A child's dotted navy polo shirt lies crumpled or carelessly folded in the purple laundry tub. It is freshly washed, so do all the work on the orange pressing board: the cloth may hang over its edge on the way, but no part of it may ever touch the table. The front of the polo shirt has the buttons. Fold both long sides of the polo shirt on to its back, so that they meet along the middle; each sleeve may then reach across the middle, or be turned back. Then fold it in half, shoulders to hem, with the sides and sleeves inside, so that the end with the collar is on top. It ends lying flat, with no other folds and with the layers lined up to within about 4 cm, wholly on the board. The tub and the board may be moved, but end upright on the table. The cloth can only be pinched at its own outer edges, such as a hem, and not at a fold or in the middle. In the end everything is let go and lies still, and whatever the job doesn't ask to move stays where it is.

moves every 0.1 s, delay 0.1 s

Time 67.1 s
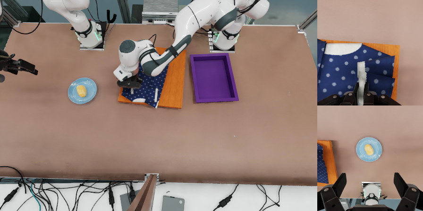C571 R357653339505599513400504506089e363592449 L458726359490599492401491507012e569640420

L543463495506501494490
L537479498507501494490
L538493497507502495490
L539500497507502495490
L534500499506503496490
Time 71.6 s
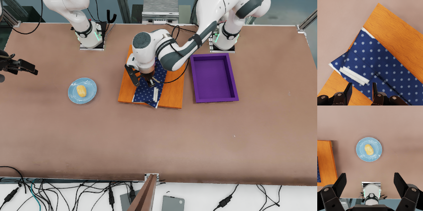C571 R357653339505599513400504506089e363592449 L484708356499600501463499593040e584622418

L490477494499526499500
L489478494499526499500
L491486493499518499500
L494493491499510499500
L497499490499504498500
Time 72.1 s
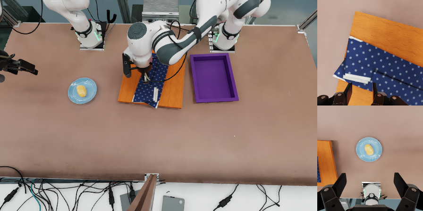C571 R357653339505599513400504506089e363592449 L481700357499600501490499600040e583623419

L499501490
L499501491
L499500491
L499500492
L499499494
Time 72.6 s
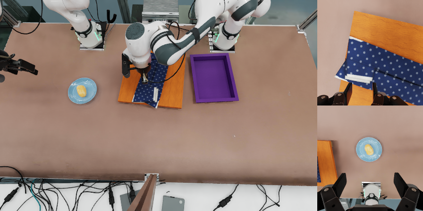C571 R357653339505599513400504506089e363592449 L480701356501600500493500600040e582625418

L499499497
L500498499
L501498501
L502498501
L502499501
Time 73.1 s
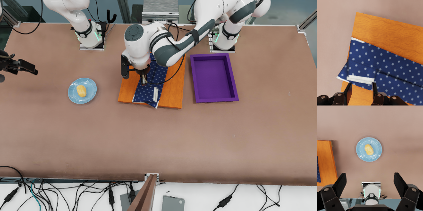C571 R357653339505599513400504506089e363592449 L480700354500600500492500600040e581626417

L502500501
L502500501
L502500501
L502500501
L502500501
L502500501
L502500501
L502500501
L502500501
L502499501
hold
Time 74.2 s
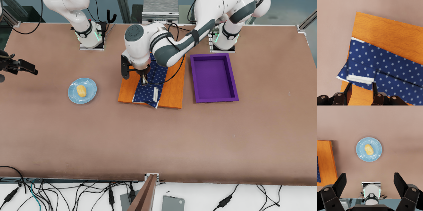C571 R357653339505599513400504506089e363592449 L480701355501600501492500600040e581626417

L501498501
L501498500
hold
hold
hold
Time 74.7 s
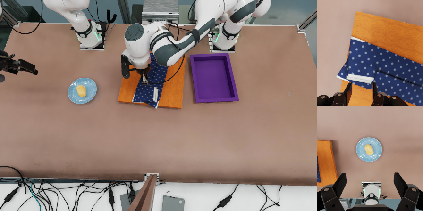C571 R357653339505599513400504506089e363592449 L480700355501600500492500600040e582626417

hold
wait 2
L493513494499504504500
L488526488498509507500
L485536484498513509500
L484542482498516510500
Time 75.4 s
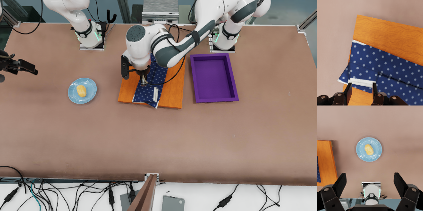C571 R357653339505599513400504506089e363592449 L478705352496600498496502600040e582626416

L482545480498517510500
L480545481498517510500
L478545481498517511500
L476545481499518511500
L477544481499517511500
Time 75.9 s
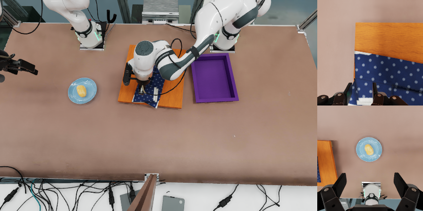C571 R357653339505599513400504506089e363592449 L473720346483598495515507599040e584631411

L480542483499514509500
L483538486499511507500
L485532489500508506500
L486526491500507505500
L487520491500505504500
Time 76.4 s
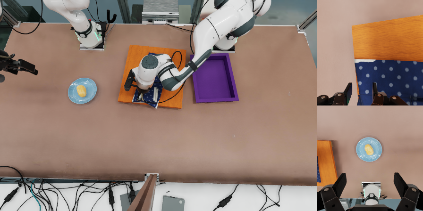C571 R357653339505599513400504506089e363592449 L470733342475597497526510596040e584637407

L489517492500504503500
L490515492500503503500
L490515492500503502500
L491515492500502502500
L491516492
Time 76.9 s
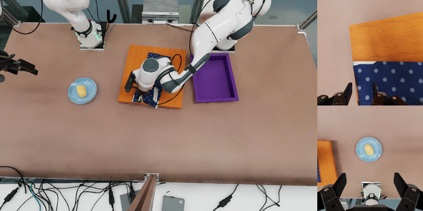C571 R357653339505599513400504506089e363592449 L469736342474597497528511596040e584640406

L491515492
L491513492
L492510492
L492508492
L492507492
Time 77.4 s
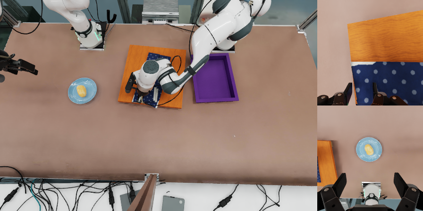C571 R357653339505599513400504506089e363592449 L469739342474596497528511596040e583642405

L492507492
L492507492
L492506492
L492503493
L494499494
L496495496
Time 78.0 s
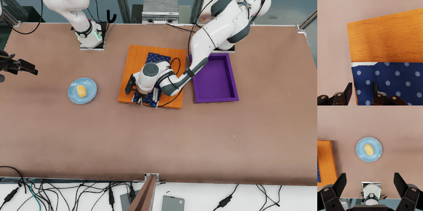C571 R357653339505599513400504506089e363592449 L467742341472596497529511595040e582645405

L499495498
L501496500
L503498502
L503499502
L503499502
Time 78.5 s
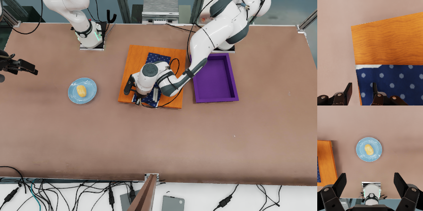C571 R357653339505599513400504506089e363592449 L466741340472596497529511595040e581646405

L503499502
L502499502
L502499501
L502499501
L502499501
L502499501
L502499501
L502499501
L502499501
L502499501
L502502501
L502505501
L501508501
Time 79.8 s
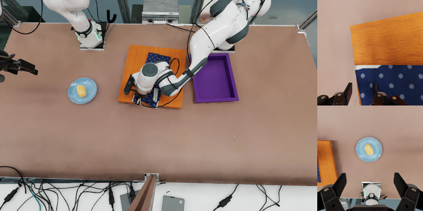C571 R357653339505599513400504506089e363592449 L466741340472596497529511595040e581646405

L501507500500500500460
L501506498500500500460
L500505497500500500462
L500504497500500500478
L500504497500500500488
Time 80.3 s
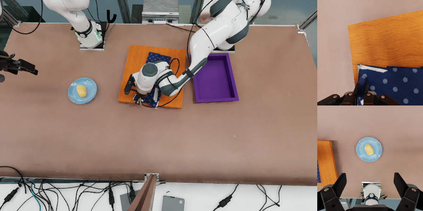C571 R357653339505599513400504506089e363592449 L466741341473596498529511595012e582646405

L500504497500500500488
L500504497500500500488
L500504497
L499504498
L499504498
L499504498
L499503499
L498503499
L498503499
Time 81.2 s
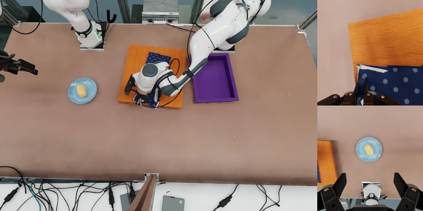C571 R357653339505599513400504506089e363592449 L467742340473596497529511595012e581645405

L498503499
L498503500
L498503500
L498503500
L498503500
L499489502498499497490
L500476505496497493490
L501462507494496489490
L502450509492494486490
L502454507493494489490
L502464504494495493490
L503478501496496497490
